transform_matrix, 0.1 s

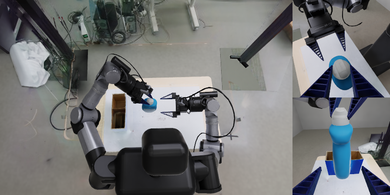R 340 -72 372, 5 98 -17, 100 -5 0, 84. L 344 1 462, -33 -68 -66, -89 45 -1, 37. Camera 57 41 1389, 31 -2 -95, -4 -100 1
right matrix: 0.008 0.999 0.046 0.340 0.167 -0.047 0.985 -0.072 0.986 0.000 -0.167 0.372; gripper: 0.084
left matrix: -0.301 -0.894 -0.332 0.344 -0.582 0.448 -0.679 0.001 0.755 -0.012 -0.655 0.462; gripper: 0.037

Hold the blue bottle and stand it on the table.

right matrix: 0.008 0.998 0.055 0.341 0.149 -0.056 0.987 -0.047 0.989 0.001 -0.149 0.363; gripper: 0.078
left matrix: -0.301 -0.894 -0.331 0.344 -0.582 0.447 -0.679 0.001 0.755 -0.012 -0.655 0.462; gripper: 0.000
